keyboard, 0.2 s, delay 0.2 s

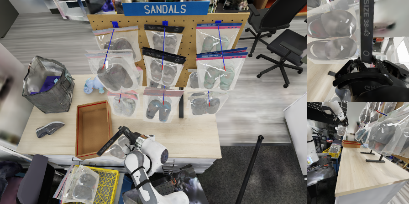R -253 1019 389, -73 40 55, -30 -92 26, 45. Camera 1447, -6 87 49, 100 6 0

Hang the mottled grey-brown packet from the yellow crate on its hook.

> d23 r21 w8 e4 j1 x40
